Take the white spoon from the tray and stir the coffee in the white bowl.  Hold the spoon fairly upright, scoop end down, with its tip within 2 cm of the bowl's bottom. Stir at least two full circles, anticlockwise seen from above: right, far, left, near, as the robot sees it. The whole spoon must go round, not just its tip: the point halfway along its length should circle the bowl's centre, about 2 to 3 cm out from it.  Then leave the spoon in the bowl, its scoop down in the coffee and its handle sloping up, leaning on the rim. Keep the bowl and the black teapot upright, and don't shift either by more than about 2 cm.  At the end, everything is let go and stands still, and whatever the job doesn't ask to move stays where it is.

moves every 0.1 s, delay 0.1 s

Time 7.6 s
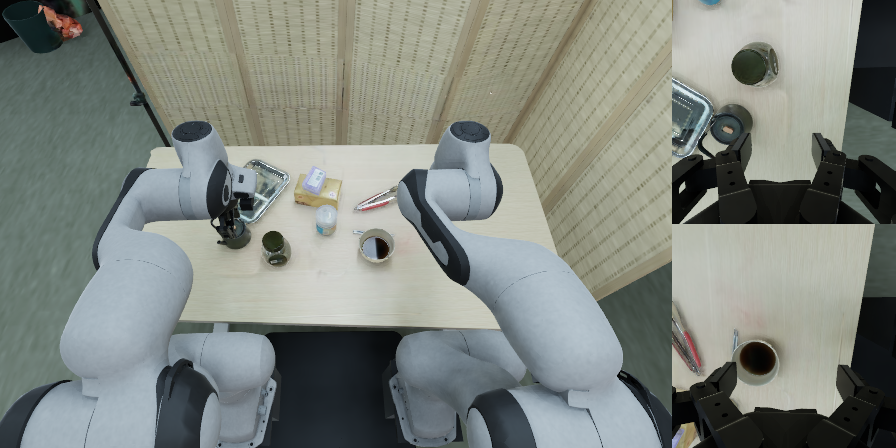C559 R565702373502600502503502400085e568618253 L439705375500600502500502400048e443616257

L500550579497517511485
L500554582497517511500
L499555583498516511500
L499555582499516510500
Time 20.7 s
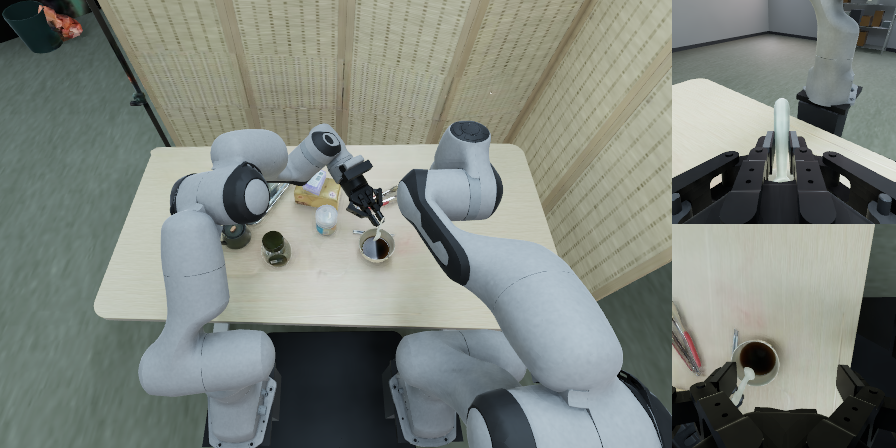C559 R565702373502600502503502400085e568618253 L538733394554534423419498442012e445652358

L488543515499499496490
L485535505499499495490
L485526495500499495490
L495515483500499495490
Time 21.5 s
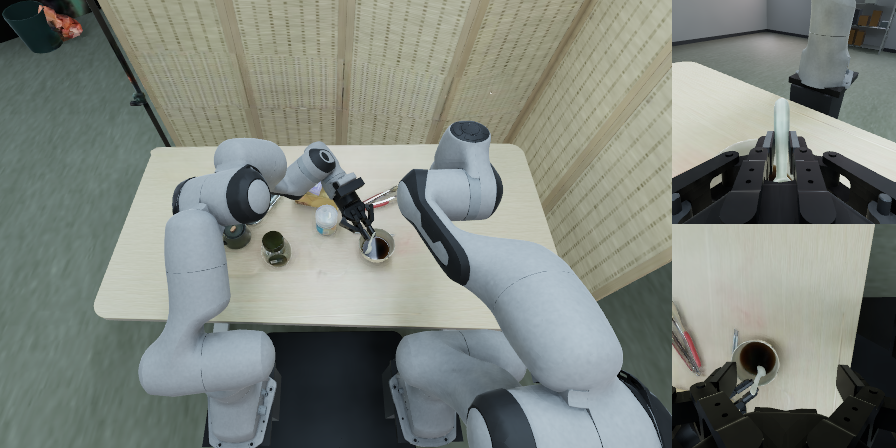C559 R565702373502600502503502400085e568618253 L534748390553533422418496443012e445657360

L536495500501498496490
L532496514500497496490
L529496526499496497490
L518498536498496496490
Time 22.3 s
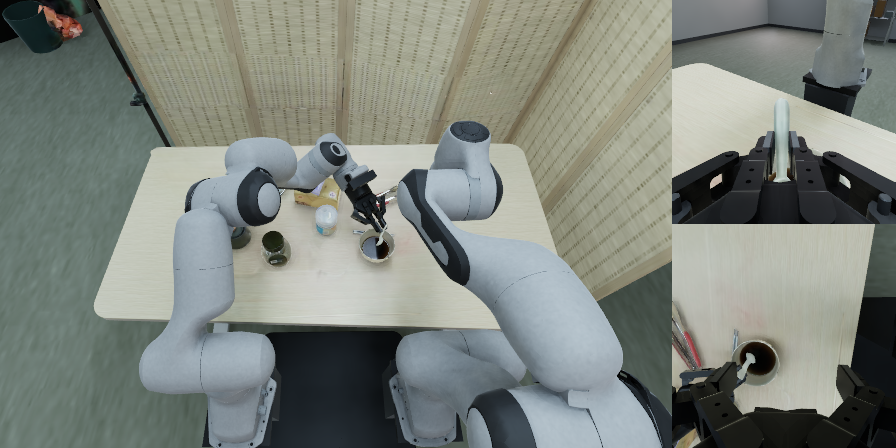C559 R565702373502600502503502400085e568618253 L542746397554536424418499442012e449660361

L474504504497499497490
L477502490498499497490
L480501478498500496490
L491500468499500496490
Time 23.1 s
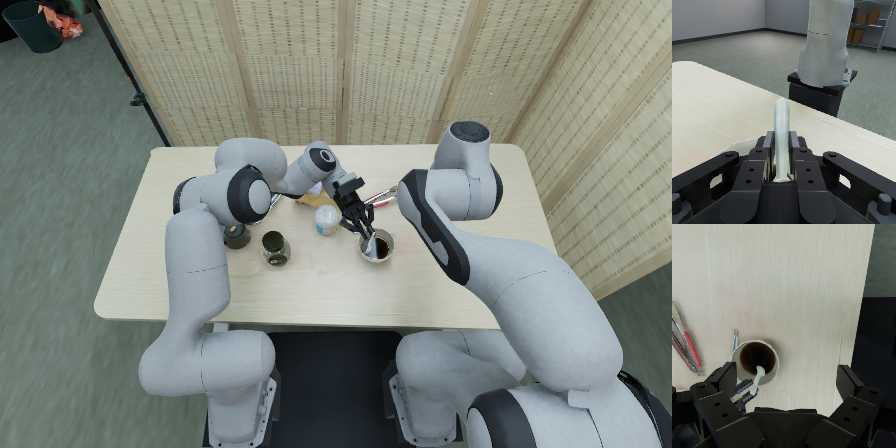C559 R565702373502600502503502400085e568618253 L534748390552534422418496443012e445657360

L537495500500497496490
L533496514500497496490
L530496526499496496490
L519498536498496496490
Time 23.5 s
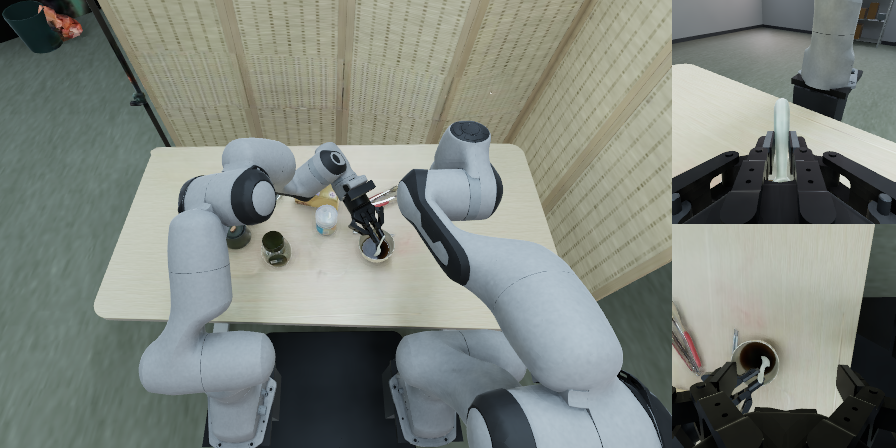C559 R565702373502600502503502400085e568618253 L541747388551536422417498444012e448656359

L508501540497496496490
L493504535496497496490
L483506529496497497490
L477506515496498497490
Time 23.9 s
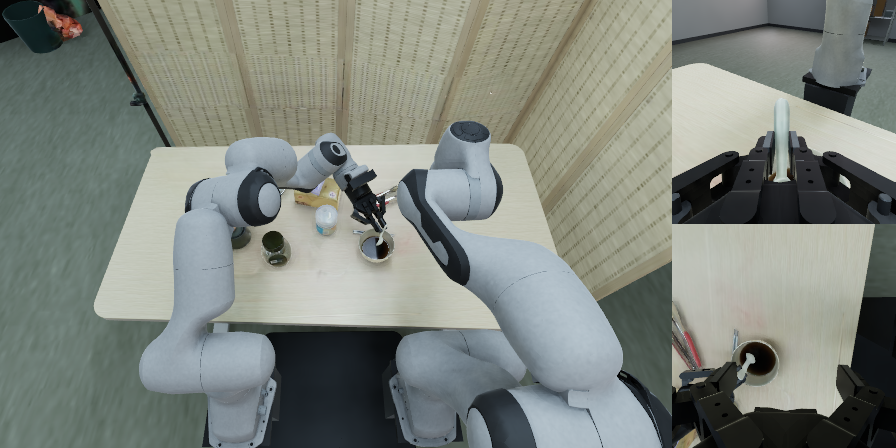C559 R565702373502600502503502400085e568618253 L542746397554536424418499442012e449660361

L474504504497499497490
L477502489498499496490
L481502478499500496490
L492500468499500496490
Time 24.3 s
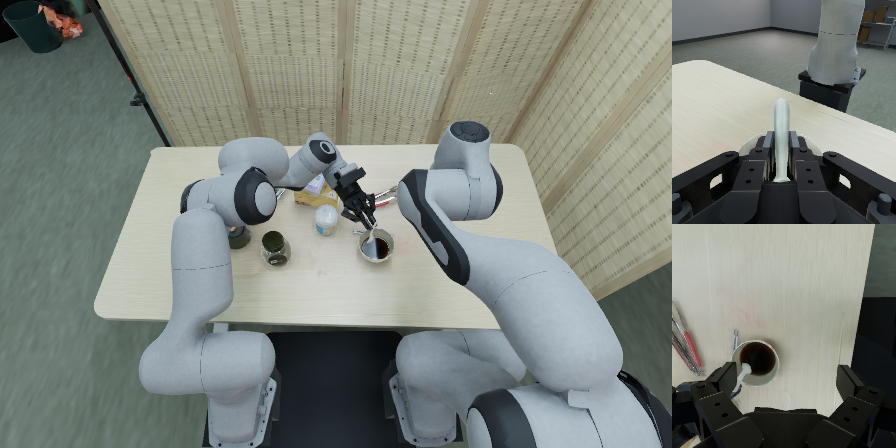C559 R565702373502600502503502400085e568618253 L534747399555534423419497441012e447661362

L502498464500500497490
L517496468501499497490
L527495474501498496490
L533495488501498495490
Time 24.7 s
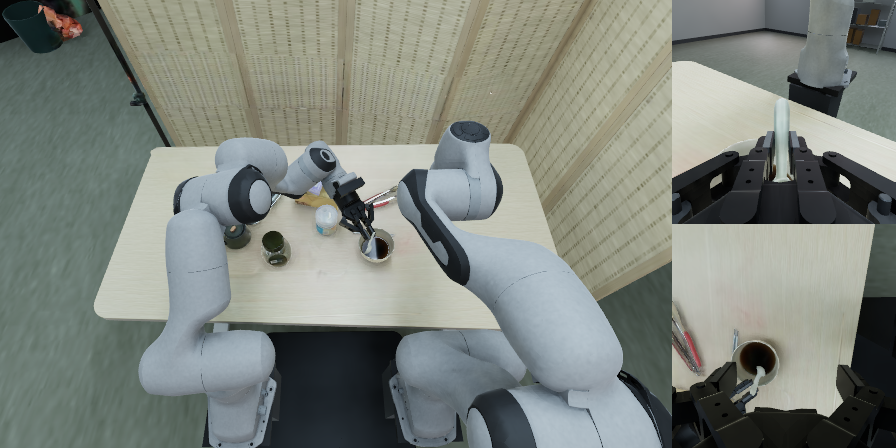C559 R565702373502600502503502400085e568618253 L534748390552534422418496443012e446657360

L536496500501497495490
L529497505500497496490
L521497507499496496490
L515497508498496496490
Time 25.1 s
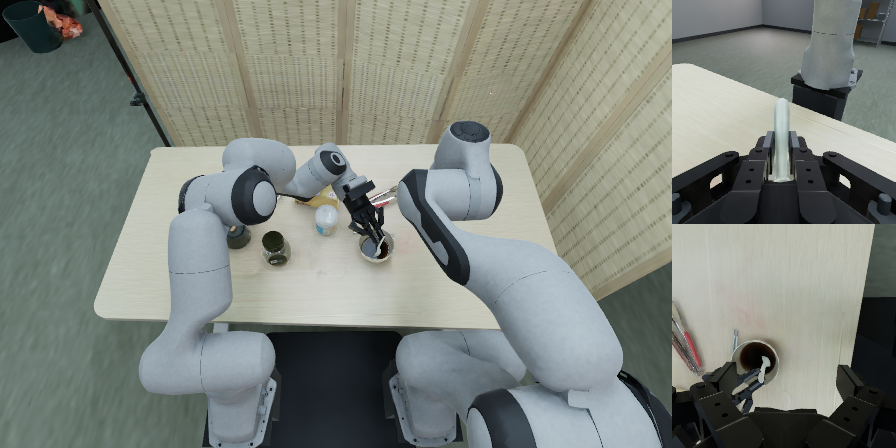C559 R565702373502600502503502400085e568618253 L541747387551536422417498445012e448655359

L511499508497495496490
L510499508497495496490
L510499507497495496490
L509500506497496497490
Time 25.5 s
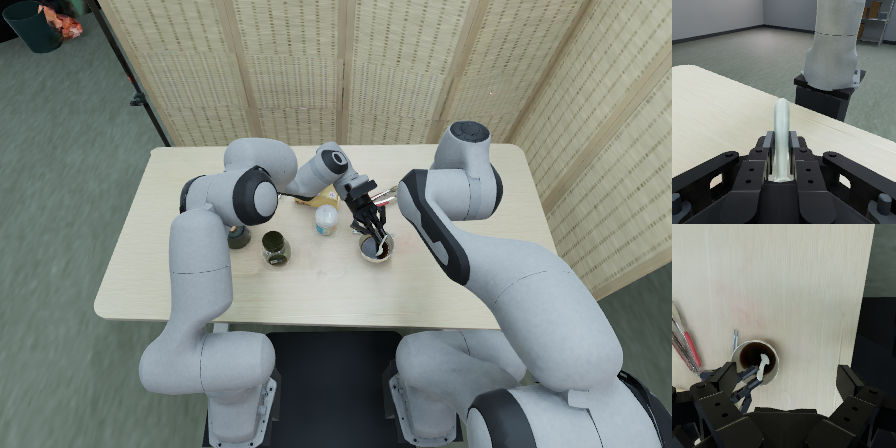C559 R565702373502600502503502400085e568618253 L542747388552535422417499444012e449656359

L506501504498497497490
L504501503
L502499501
L501498500
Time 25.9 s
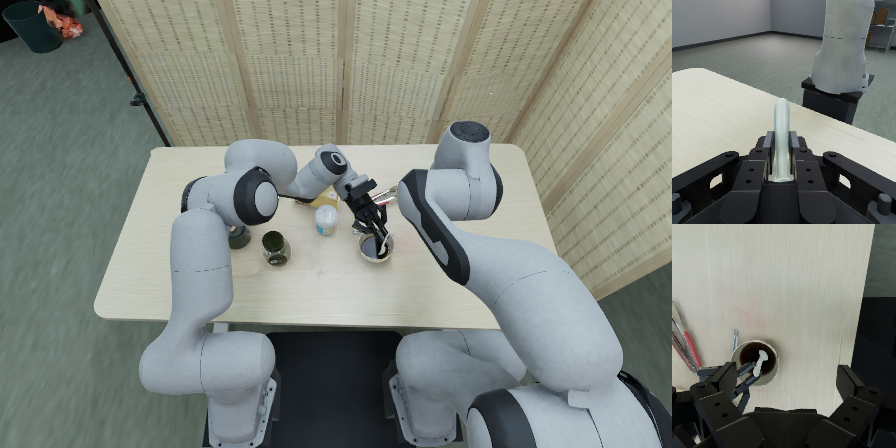C559 R565702373502600502503502400085e568618253 L544748389556532423419499441012e449658360

L501497499
L500498499
hold
hold
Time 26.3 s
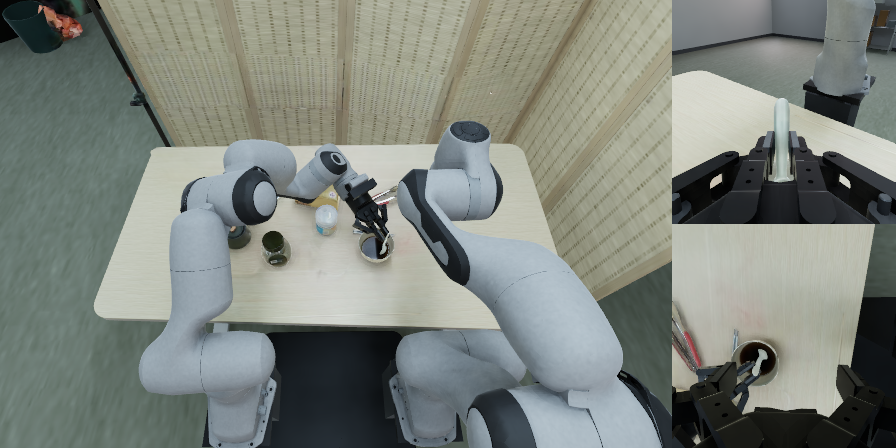C559 R565702373502600502503502400085e568618253 L545747389556531424419500441012e448658360

hold
L498500499
L498500499
L498500499
L498500499
L498500499
L499500499
L499500499
L499500499
L499500499
L500501496506501504490
L502501493512501508490
L504503487520501514490
L504504482527502520490
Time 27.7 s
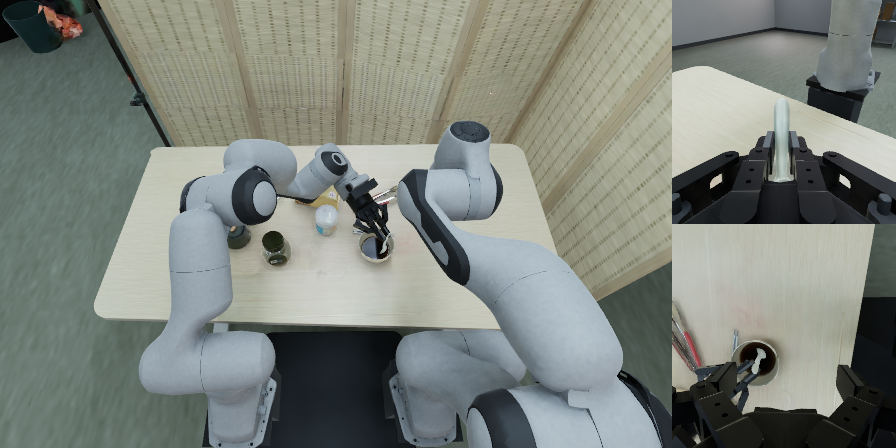C559 R565702373502600502503502400085e568618253 L545748390557537426420501439012e449655359

L503506478531503523490
L501508477533502526490
L498513479533502526490
L495518483533501526490
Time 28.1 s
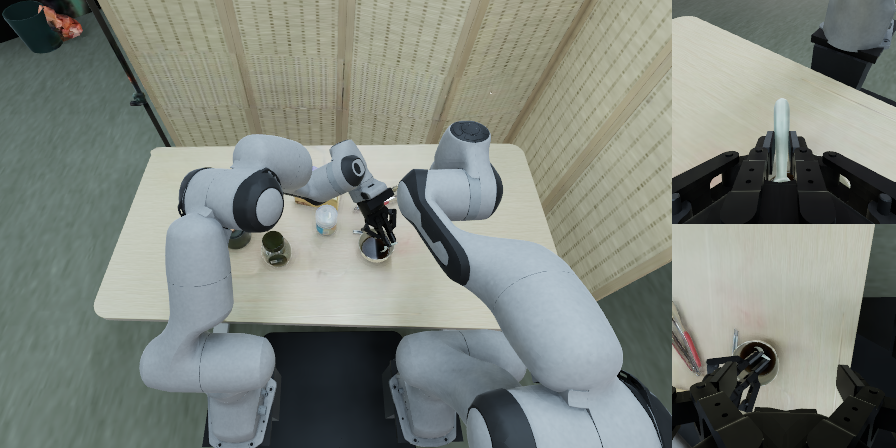C559 R565702373502600502503502400085e568618253 L550750385546566441419502441012e455641349

L493519487529500523490
L493519491526499521490
L493516495520499516490
L494513498515499513490
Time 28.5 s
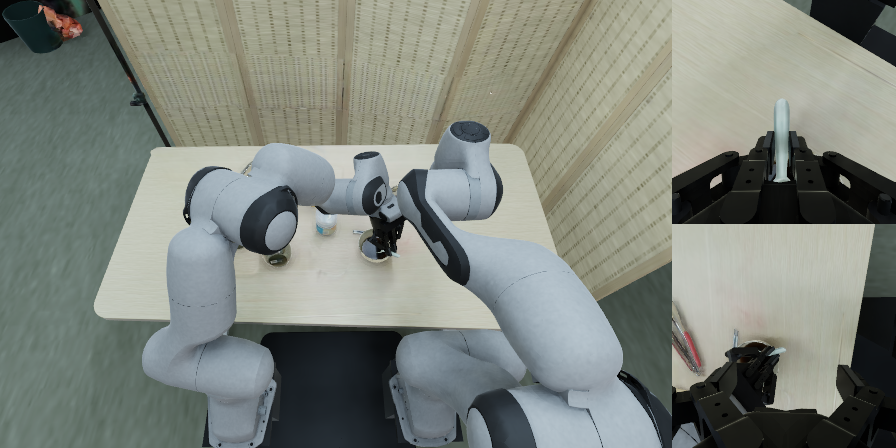C559 R565702373502600502503502400085e568618253 L550756381528589463418501442012e463631337

L494507501510499508490
L495503503506499505490
L495500504503498504522
L495499504502498504522
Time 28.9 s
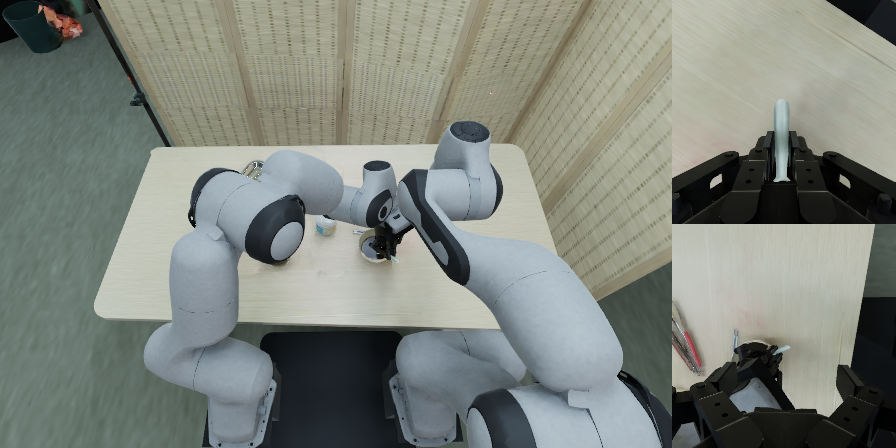C559 R565702373502600502503502400085e568618253 L550758380522593471418501443012e466630334

L497499503502499503522
L498499502502499503513
L499499501502499503500
hold
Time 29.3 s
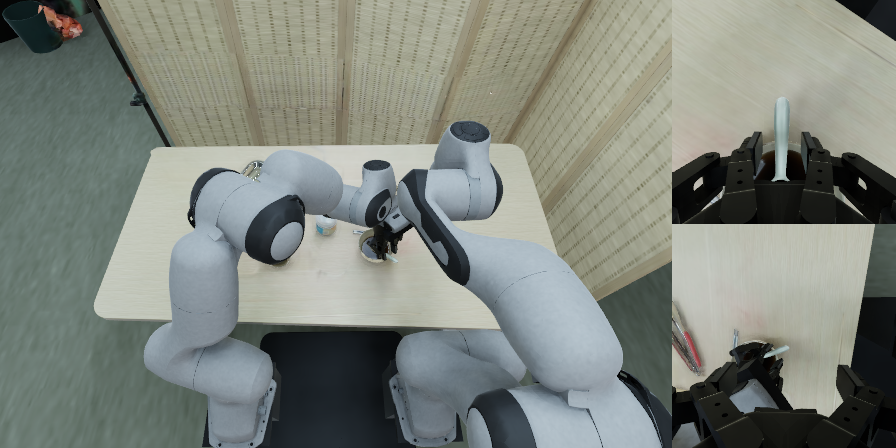C559 R565702373502600502503502400085e568618253 L549758381520594472419500442034e466629333

hold
hold
hold
hold
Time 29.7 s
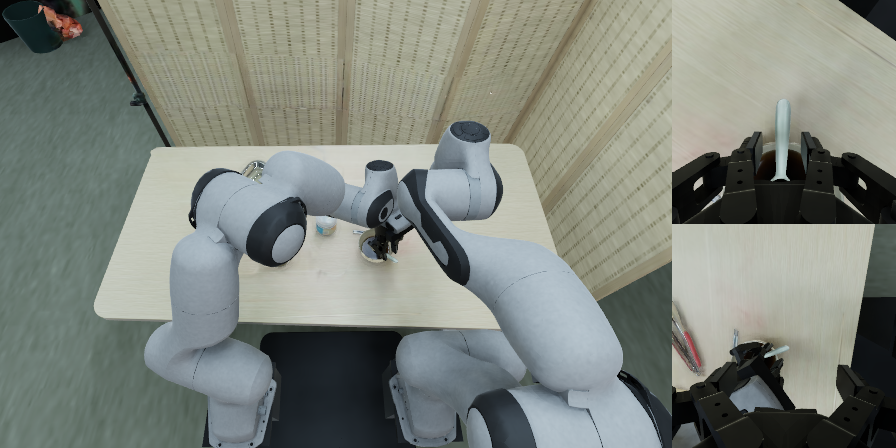C559 R565702373502600502503502400085e568618253 L549758380519594473419500441034e467629333

hold
L495492507499500499516
L490483514499500499516
L482469527499501499540
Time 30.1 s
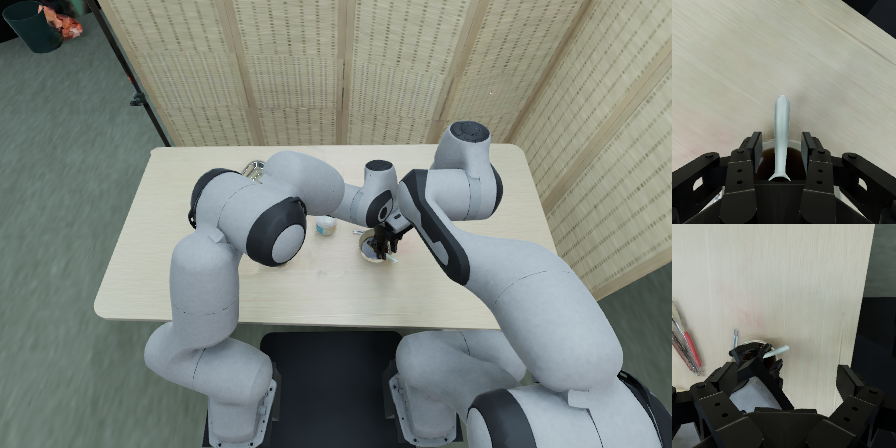C559 R565702373502600502503502400085e568618253 L548758381519595474419500441041e466629332

L476457537499501499537
L475453541499502499534
L476455539499502498521
L485470525499503498509
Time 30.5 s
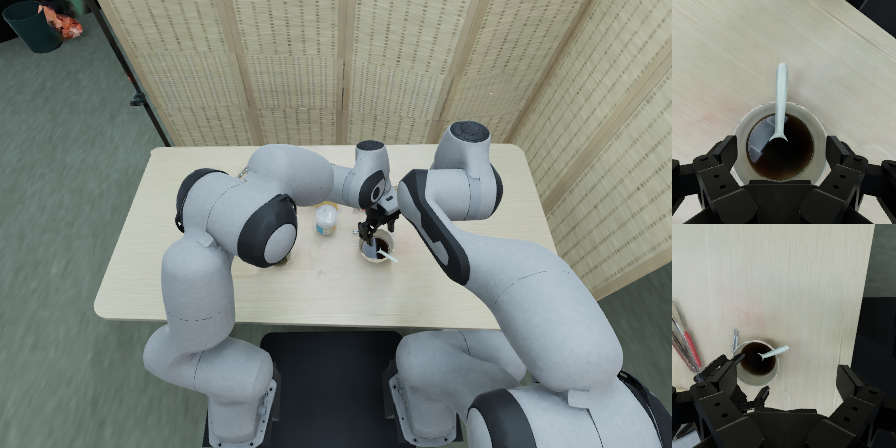C559 R565702373502600502503502400085e568618253 L541747391518595474420499439080e462626330

L494485512499503498500
L501497503498503498500
L504501499498504498500
L504502499498504498500
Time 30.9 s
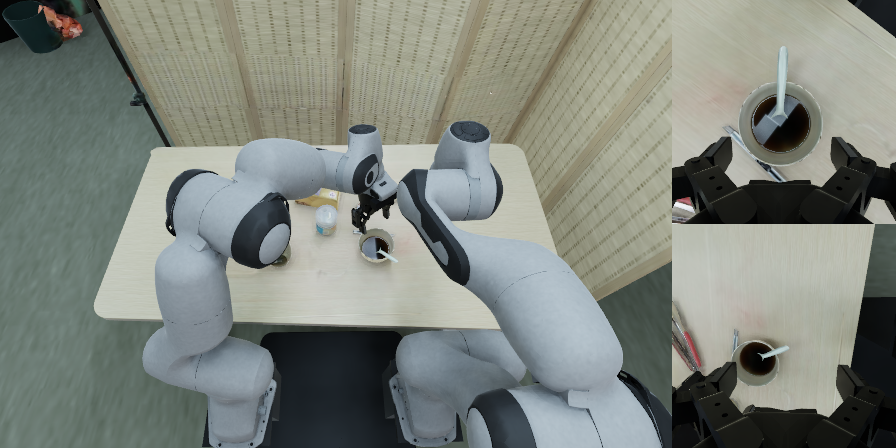C559 R565702373502600502503502400085e568618253 L537741396519595475421499439084e460624329

L505502499498504498500
L505501500498503498500
L505501501
L505501502
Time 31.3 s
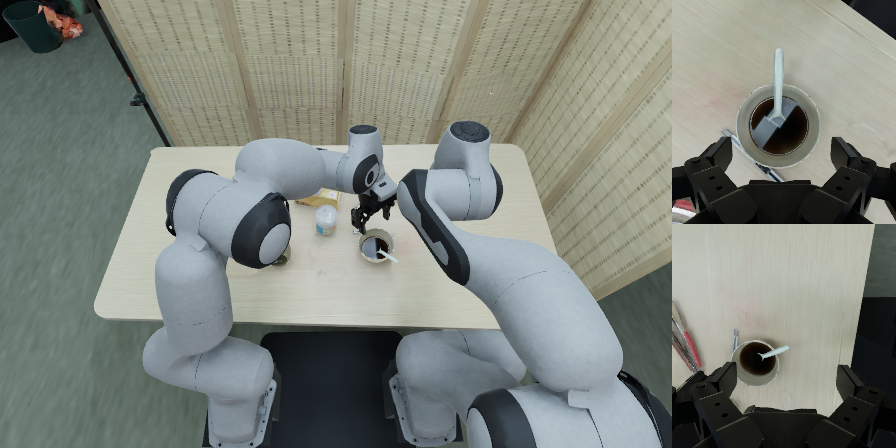C559 R565702373502600502503502400085e568618253 L537741395518595474419499442084e460624329

L504502503
L502501502
hold
hold
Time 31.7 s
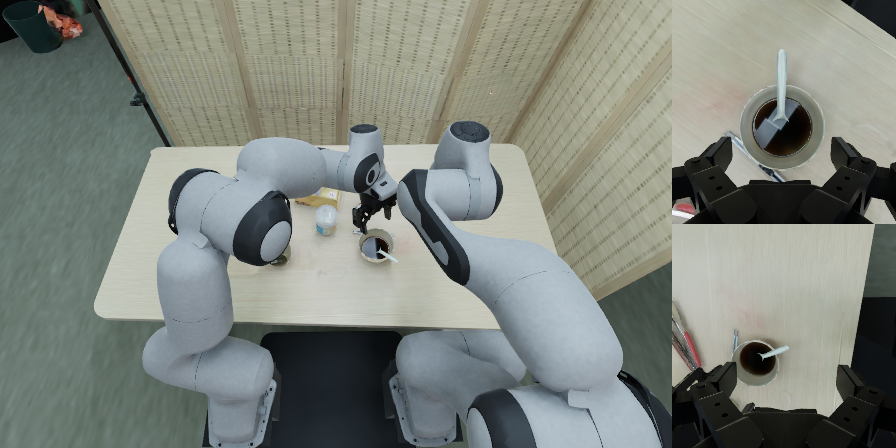C559 R565702373502600502503502400085e568618253 L538742396519594473418500442084e460625330

hold
L501499498
L501499498
hold
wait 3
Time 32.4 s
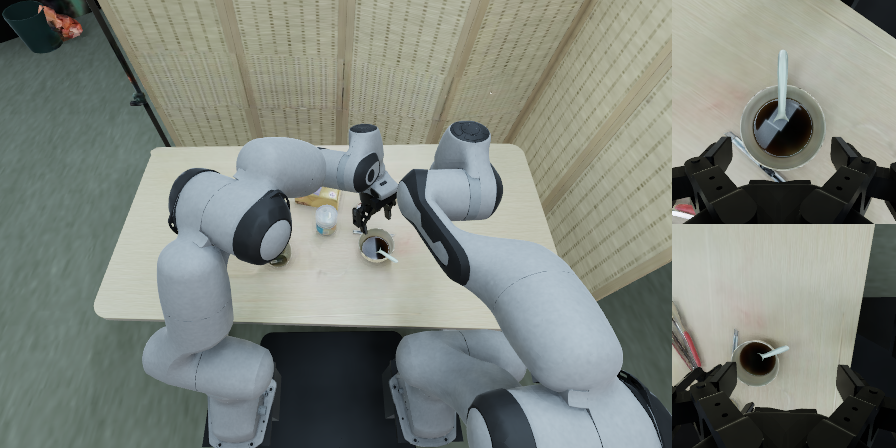C559 R565702373502600502503502400085e568618253 L538742396519594472418500442084e460625331

hold
hold
hold
hold
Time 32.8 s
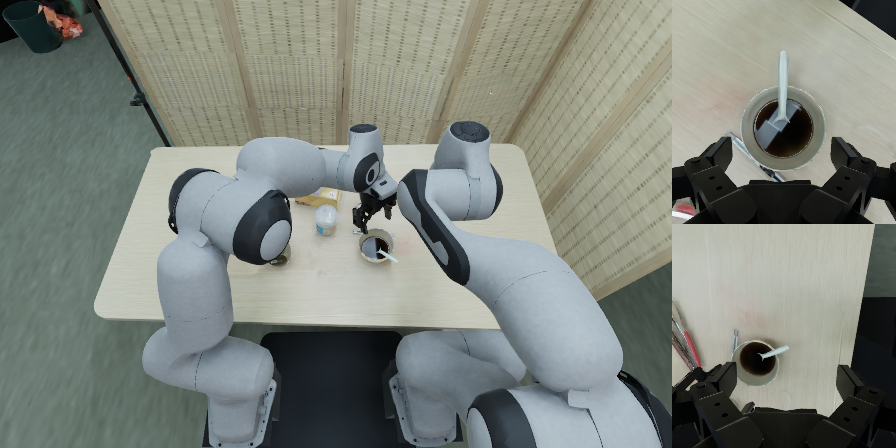C559 R565702373502600502503502400085e568618253 L538742396520594472419500442084e460625331

hold
hold
hold
hold
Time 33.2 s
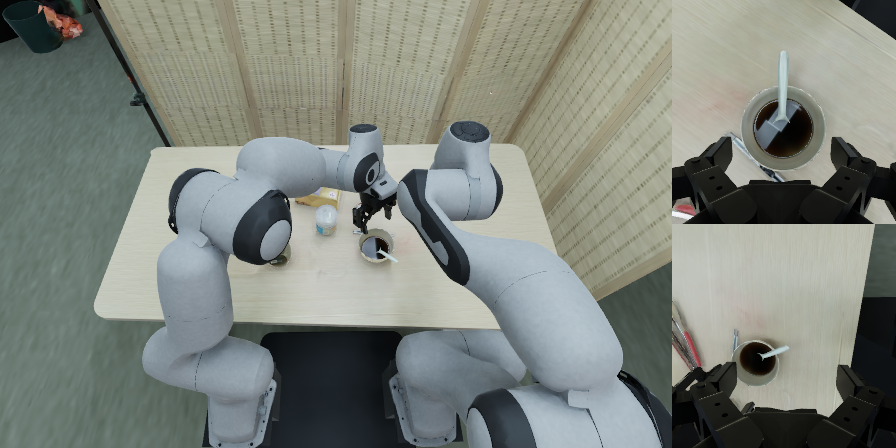C559 R565702373502600502503502400085e568618253 L538742396520594472419500442084e460625331

hold
hold
hold
hold
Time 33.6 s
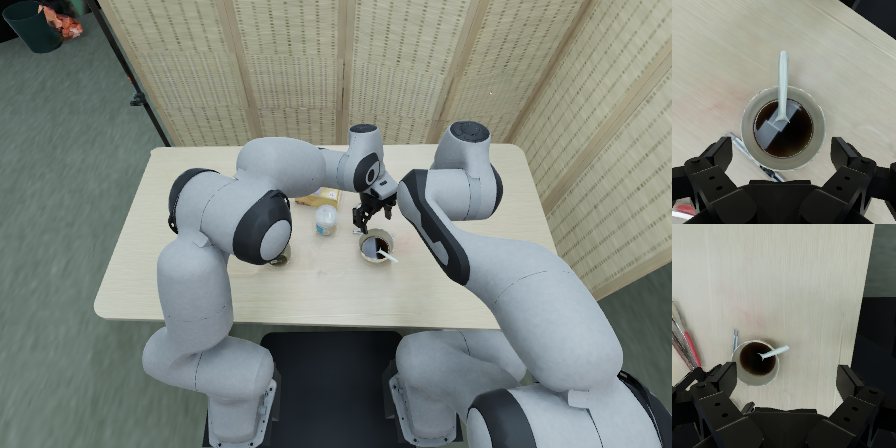C559 R565702373502600502503502400085e568618253 L538742396520594472419500442084e460625331

done
